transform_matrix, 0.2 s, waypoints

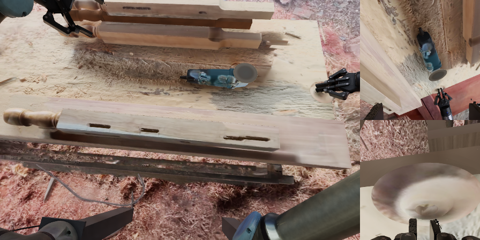R 660 -586 23, 14 70 -70, -98 19 0, 16. L 628 198 368, -1 -75 -66, 93 -26 27, 88. Camera 224 -72 750, 33 7 -94, 8 -100 -4
right matrix: -0.137 -0.981 0.138 0.660 -0.690 0.194 0.697 -0.586 -0.711 0.001 -0.704 0.023; gripper: 0.016
left matrix: 0.375 0.927 -0.013 0.628 0.606 -0.256 -0.753 0.198 -0.701 0.274 -0.658 0.368; gripper: 0.088

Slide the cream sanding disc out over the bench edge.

right matrix: -0.139 -0.981 0.136 0.658 -0.691 0.194 0.696 -0.590 -0.709 0.003 -0.705 0.022
left matrix: 0.375 0.927 -0.014 0.628 0.607 -0.257 -0.752 0.198 -0.700 0.274 -0.659 0.368
